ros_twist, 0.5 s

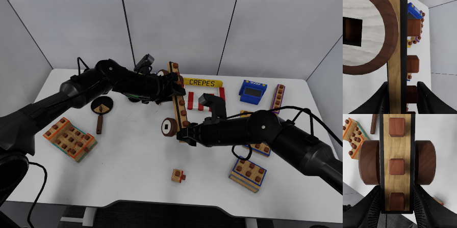R 281 -28 211, 26 66 -70, 29 -75 -59, 31. L 404 1 236, 31 -75 -58, -2 -62 79, 27. Camera 20 -8 695, 56 4 -83, 7 -100 0

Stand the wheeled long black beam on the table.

right_twist: {linear: {x: 0.000, y: 0.000, z: -0.001}, angular: {x: 0.00, y: 0.01, z: 0.00}}
right_gripper: {position: 0.000}
left_twist: {linear: {x: -0.001, y: 0.002, z: 0.003}, angular: {x: 0.00, y: 0.00, z: 0.00}}
left_gripper: {position: 0.043}
